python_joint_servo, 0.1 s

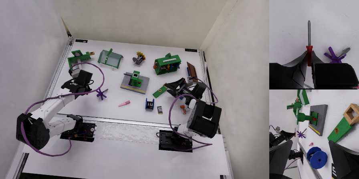R joints -20 84 25 28 -63 45, 306 -241 111, 66 71 -24, 6 -37 -93, 88. L joints -18 60 39 -41 -30 -44, 235 301 100, 54 36 -76, 56 -82 2, 11. Camera -161 -50 922, 47 3 -88, 10 -99 2
right.servo_j([-0.348, 1.473, 0.436, 0.489, -1.098, 0.778])
right.gripper.move(0.088)
left.servo_j([-0.309, 1.045, 0.683, -0.714, -0.519, -0.766])
left.gripper.move(0.011)

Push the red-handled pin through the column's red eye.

right.servo_j([-0.345, 1.458, 0.418, 0.447, -1.127, 0.749])
left.servo_j([-0.439, 1.052, 0.767, -0.865, -0.578, -0.826])
left.gripper.move(0.000)
